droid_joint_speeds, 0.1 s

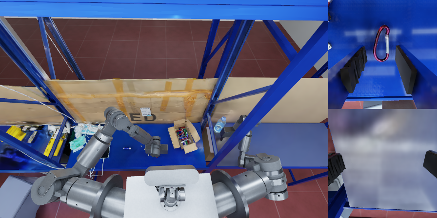R joints 121 -60 -71 -102 11 141 -7, 408 -523 75, -2 1 -100, 2 -100 -1, 96. L joints -20 113 63 -94 -131 31 -91, 316 52 23, 0 0 -100, -7 -100 0, 34. Camera -128 36 1299, 57 -4 -82, -4 -100 1

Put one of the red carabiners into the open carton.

[0.00, 0.00, 0.00, 0.00, 0.00, 0.00, 0.00, 0.00, 0.17, -0.22, -0.18, -0.01, 0.65, 0.19, -0.44, 0.64]
